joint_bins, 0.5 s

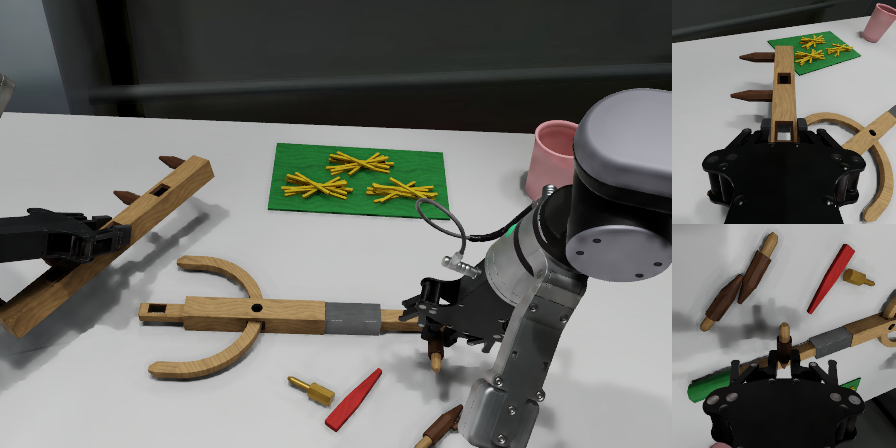R joints 72 40 -91 -92 -34 -17 52, 478 -98 53, 29 26 -92, 18 93 32, 12. L joints -64 55 92 -73 -81 7 -21, 580 212 75, 60 -62 -50, -61 -76 22, 24. Camera 89 35 577, 71 -6 -71, -3 -100 5

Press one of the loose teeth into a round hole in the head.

110 141 147 126 163 162 109 0 141 134 118 108 87 129 134 0
